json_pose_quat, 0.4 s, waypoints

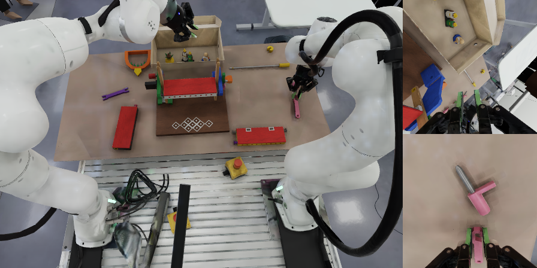R 410 -488 21, -26 4 -96, -14 -99 0, 21. L 536 -33 300, 33 -50 -80, 81 -29 52, 20. Camera -193 -21 939, 43 -2 -90, -7 -100 -1
{"right": {"position": [0.410, -0.488, 0.021], "rotation": [0.010, -0.989, 0.068, 0.134], "gripper": 0.021}, "left": {"position": [0.536, -0.033, 0.300], "rotation": [0.315, 0.804, 0.504, 0.008], "gripper": 0.020}}

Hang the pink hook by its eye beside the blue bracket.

{"right": {"position": [0.395, -0.448, 0.071], "rotation": [0.081, -0.966, 0.123, 0.212], "gripper": 0.000}, "left": {"rotation": [0.315, 0.805, 0.503, 0.007], "gripper": 0.019}}
